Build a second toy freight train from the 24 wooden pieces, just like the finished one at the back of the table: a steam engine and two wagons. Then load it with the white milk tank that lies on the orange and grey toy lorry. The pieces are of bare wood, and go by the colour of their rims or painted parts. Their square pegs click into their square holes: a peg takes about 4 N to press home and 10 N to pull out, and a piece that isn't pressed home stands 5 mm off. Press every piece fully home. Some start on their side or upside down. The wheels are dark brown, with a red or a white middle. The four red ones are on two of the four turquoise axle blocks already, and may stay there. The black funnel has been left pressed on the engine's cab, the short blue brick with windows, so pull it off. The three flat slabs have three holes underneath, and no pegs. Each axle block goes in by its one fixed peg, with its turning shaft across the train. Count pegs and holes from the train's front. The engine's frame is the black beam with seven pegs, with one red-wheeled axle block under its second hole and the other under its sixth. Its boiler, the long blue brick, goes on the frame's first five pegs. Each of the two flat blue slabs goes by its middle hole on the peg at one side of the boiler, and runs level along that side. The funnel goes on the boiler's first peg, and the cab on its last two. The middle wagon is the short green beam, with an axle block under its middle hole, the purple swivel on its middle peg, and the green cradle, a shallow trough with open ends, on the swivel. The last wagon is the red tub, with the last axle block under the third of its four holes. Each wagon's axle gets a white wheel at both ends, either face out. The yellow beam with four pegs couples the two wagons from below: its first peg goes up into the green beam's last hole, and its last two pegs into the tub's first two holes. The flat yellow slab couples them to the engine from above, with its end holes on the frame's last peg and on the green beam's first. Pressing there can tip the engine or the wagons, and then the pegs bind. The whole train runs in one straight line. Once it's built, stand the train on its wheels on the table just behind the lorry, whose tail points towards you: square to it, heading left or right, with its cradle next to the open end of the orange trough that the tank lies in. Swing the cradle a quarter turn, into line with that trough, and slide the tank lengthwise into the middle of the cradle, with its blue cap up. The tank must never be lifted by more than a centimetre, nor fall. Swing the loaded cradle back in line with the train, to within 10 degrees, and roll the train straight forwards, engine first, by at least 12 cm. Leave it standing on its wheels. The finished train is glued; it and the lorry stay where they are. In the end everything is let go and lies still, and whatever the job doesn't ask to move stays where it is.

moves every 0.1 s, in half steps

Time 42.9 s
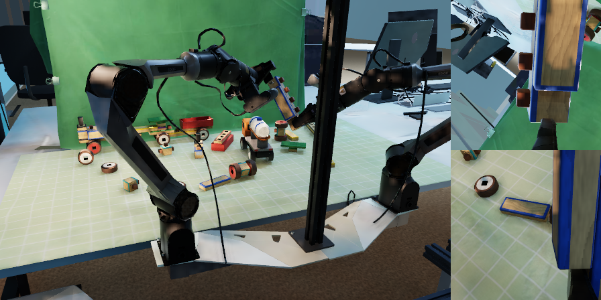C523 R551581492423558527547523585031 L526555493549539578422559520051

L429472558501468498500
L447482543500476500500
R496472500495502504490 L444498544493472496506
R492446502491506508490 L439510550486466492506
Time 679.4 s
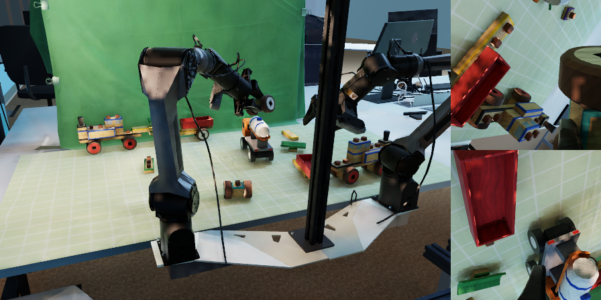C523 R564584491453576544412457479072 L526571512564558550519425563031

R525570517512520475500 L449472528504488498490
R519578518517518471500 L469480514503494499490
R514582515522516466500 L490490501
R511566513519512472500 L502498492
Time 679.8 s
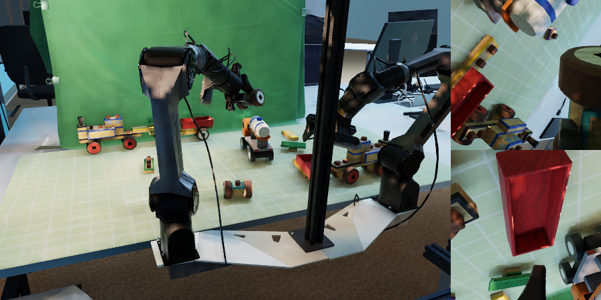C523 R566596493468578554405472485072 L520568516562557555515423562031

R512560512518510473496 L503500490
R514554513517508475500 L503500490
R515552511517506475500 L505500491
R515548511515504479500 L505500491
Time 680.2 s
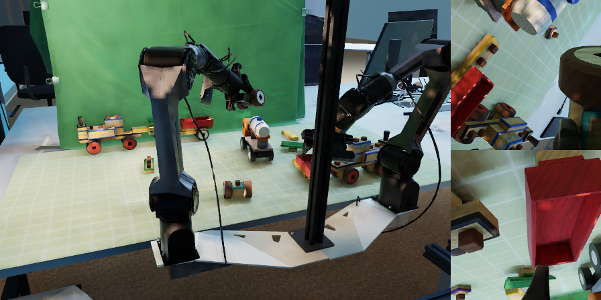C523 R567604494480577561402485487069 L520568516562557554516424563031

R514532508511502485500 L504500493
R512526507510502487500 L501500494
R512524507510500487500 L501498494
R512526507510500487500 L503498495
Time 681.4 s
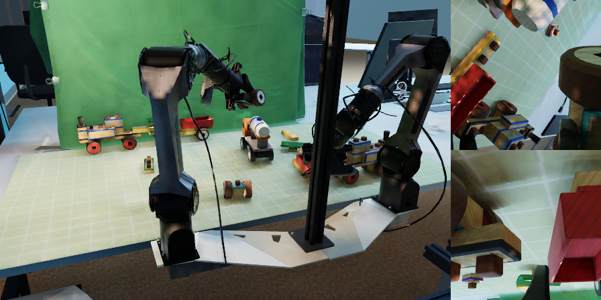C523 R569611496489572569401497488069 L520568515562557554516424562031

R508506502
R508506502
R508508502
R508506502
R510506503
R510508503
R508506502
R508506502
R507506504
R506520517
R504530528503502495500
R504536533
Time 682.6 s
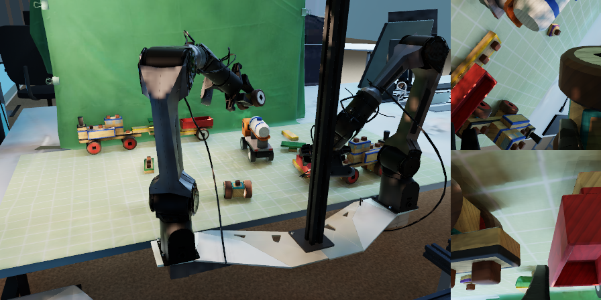C523 R568613498490572569401497488069 L520568515562557553517424563031

R505528524
R507526520
R508524518
R508524518
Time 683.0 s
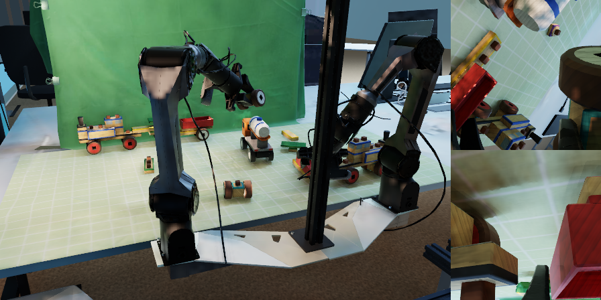C523 R568616501490571569401497488069 L520568515562557553516424563031

R508522518
R510520515
R510520515
R510522515
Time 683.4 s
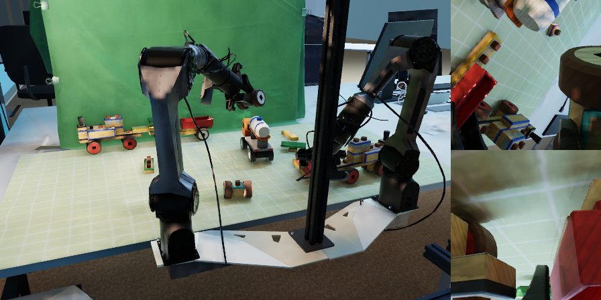C523 R567618503490571569401497488069 L520568515562557553517424563031

R509520512
R509516508
R511512504
R513510505
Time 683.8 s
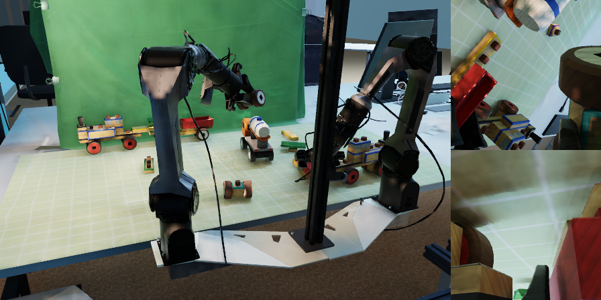C523 R567619504489571569401497488069 L520568515562557553516424563031

R514508504
R512508503
R512508503
R512508503
R512508503
R512508503
R512508503
R511508502
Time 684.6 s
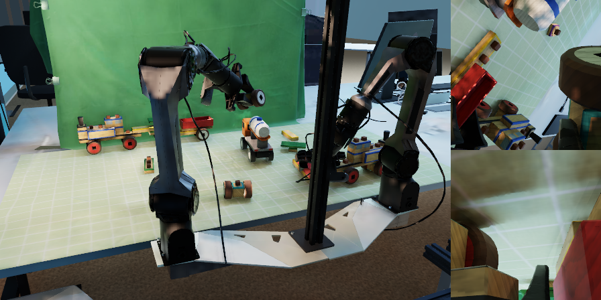C523 R568620504490571569401498488069 L520568515562557553516424563031

R508506502
R503502502
hold
hold
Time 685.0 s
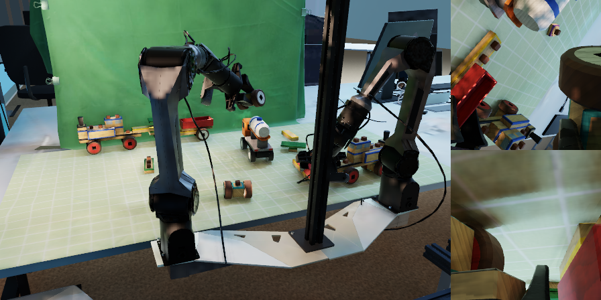C523 R569620504491571570401499488069 L520568515562557553516424563031

R500502500500500500472
R500502500500500500472
R500502500500500500484
R501502498500500500489
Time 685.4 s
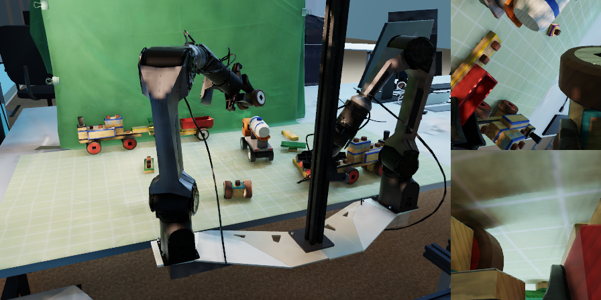C523 R569620504491571570401499488052 L520568515562557553516424563031

R501500498500500500489
R502502501500500500489
R500502500
R501502498
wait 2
R501478498
R499454497
R500442496493510505490
R499438497488522509490
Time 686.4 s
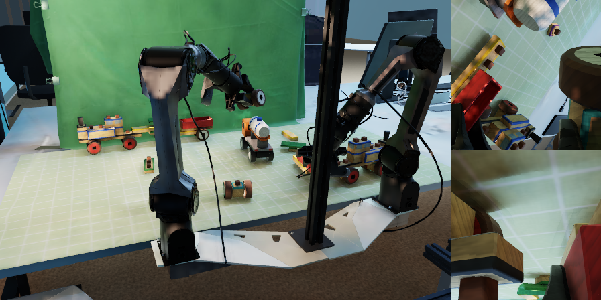C523 R568615504491573568401498490052 L520568515562557553516424563031

R496446491479530513490
R495456485472534516490
R489458480468534519490
R485458475466532522490
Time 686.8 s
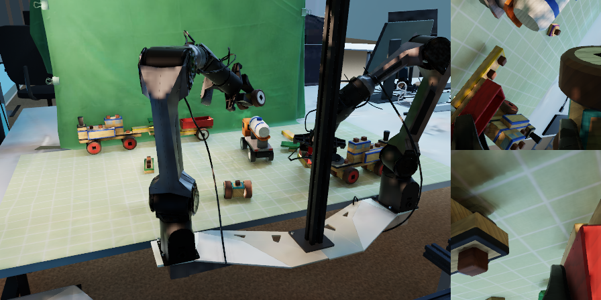C523 R567609501496582557401489508052 L520568515562557553516424563031

R479452472464528523490
R476448470463524524490
R471440467463520527490
R467436465464518530490
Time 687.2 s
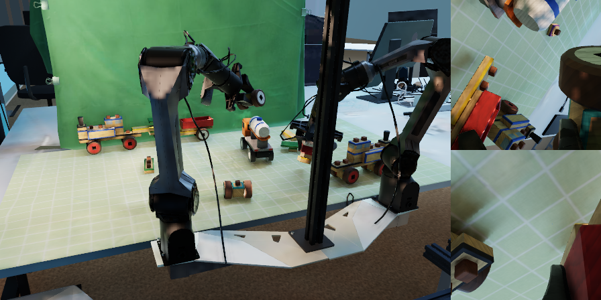C523 R562602497491591541405479525052 L520568515562557553516424563031

R463428464462516533490
R459420462463512536490
R458414461464508537490
R459410462469504537490
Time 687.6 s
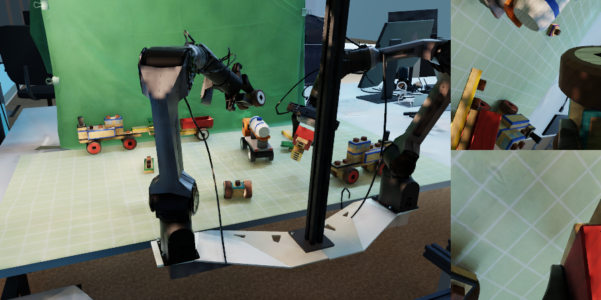C523 R556592492478594524413470538052 L520568515562557553516424563031

R469428470476502530490
R472426472478500529490
R470418471479498532490
R474418473482496531490
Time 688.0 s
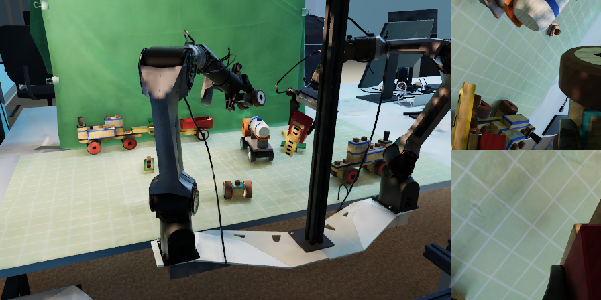C523 R552582488465593514418463543052 L520568515562557553516424563031

R473422463475496534490
R475428455470494536490
R476448446463494536490 L499492474506508501490
R475466444459494534490 L500484449512518503490
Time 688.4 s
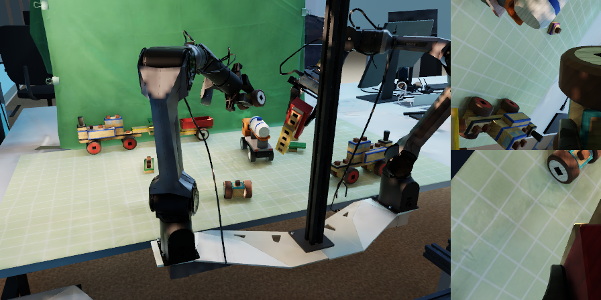C523 R549575482452587498423459549052 L521568513563557553518423561031

R476486449458498529490 L501480427520526502490
R477500456459502527490 L502478418523530504490
R480498470468504523490 L501484436520524502490
R479496476470508524490 L502484434521524503490
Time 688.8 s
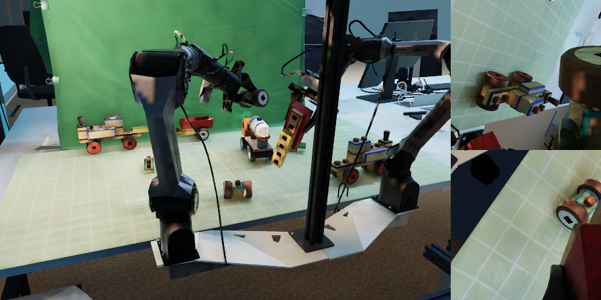C523 R547578476444580480427464558052 L521564500570552549527417548031

R478496482469512526490 L503484428524526502490
R480492486475510523490 L504488442520520502490
R478490494474516524490 L507488437522524501490
R478490499472520528490 L506490430527526502490
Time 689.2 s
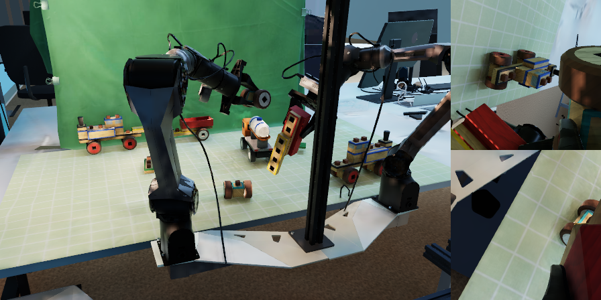C523 R545580474436572472435469569052 L521562490576546546534412534031

R476490509470526531490 L508502426532530500490
R475488515469530533490 L513512426532534500490
R476486525472534532490 L514530441532534498490
R480486530476534530490 L513538454530530497490
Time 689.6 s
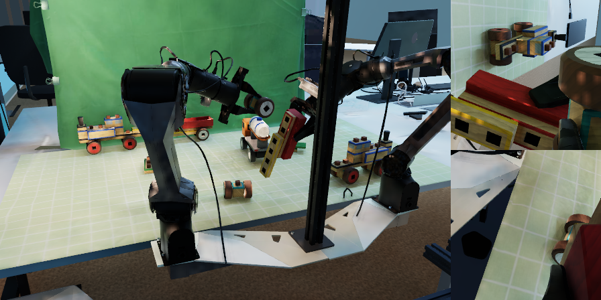C523 R542582476424558472451475584052 L523565478583539540538408512031

R485482526484526523490 L510530471523522497490
R490482524488522521490 L508524479523518497490
R491482523492520518490 L505522484522514494490
R492484521493518517490 L505522484520514493490
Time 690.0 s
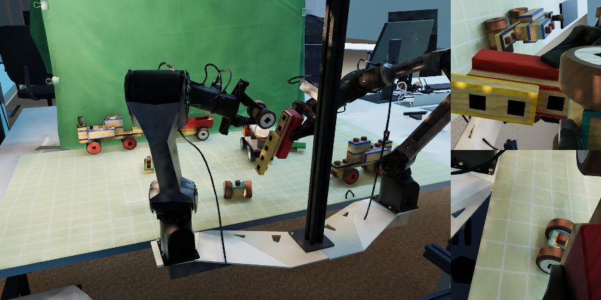C523 R541583479417551478464479591052 L523570475587533536537407496031

R493482519495516516490 L504518489517512494490
R495480513497510512490 L508512493512510495490
R496480507501506510490 L511512497507506495490
R495480504502502508490 L513512498505506496490
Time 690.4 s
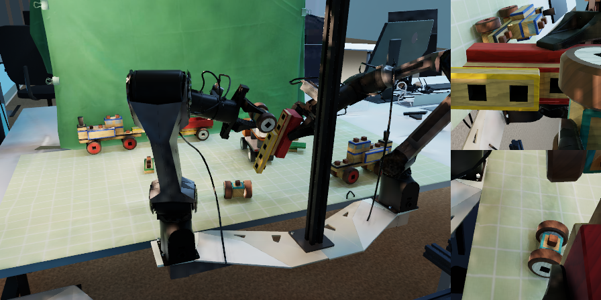C523 R541583481414548481469480593052 L524572473589528535535407486031

R496480502502502508490 L515512502
R495480501500502507490 L515514506
R495480501500502507490 L511510509
R495480501500502507490 L505510507
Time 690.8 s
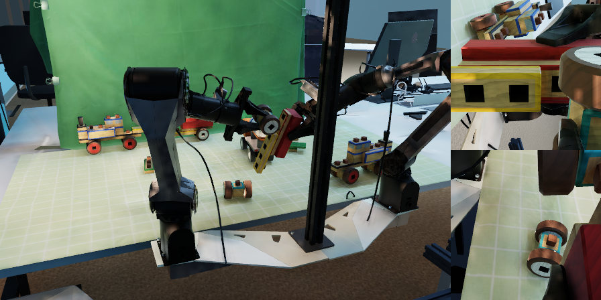C523 R541583481414548482469480593052 L526573473590527534533407485031

R496480500500502507490 L503508506
R495480501500502507490 L501506505
R495480501502502508490 L502506504
R496480500502502508490 L500506504
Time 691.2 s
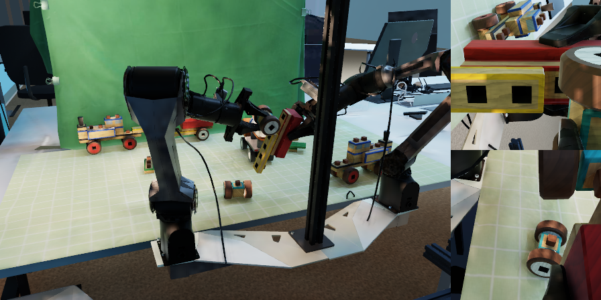C523 R541583481414548482469480593052 L526573474590527534534407485031

R496480500500502507490 L500506504
R496480500500502507490 L500506504
R496480500500500507490 L500506504
R496480500500500507490 L500506504
R496480500500500507490 L501504503
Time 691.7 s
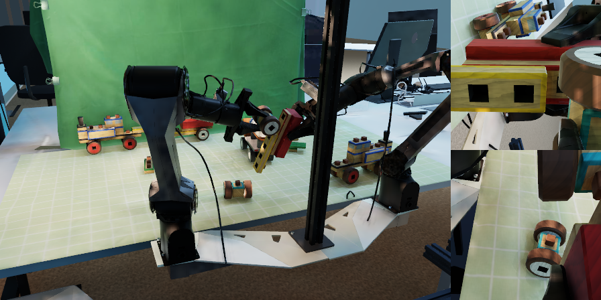C523 R541583482414548482469480593052 L527574474590527534534407486031

R496480500500500507490
R496480500500500507490
R496480500500500507490
R496480500500500507490 L504508505
R495480497500500507490 L506512506
